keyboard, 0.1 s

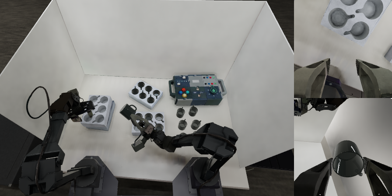R -81 647 311, -71 -57 42, 33 -79 -52, 50. L -348 788 365, 1 100 1, 92 -1 40, 46. Camera 1030, -2 85 53, 100 2 0

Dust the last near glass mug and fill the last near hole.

R> x14 L> x1
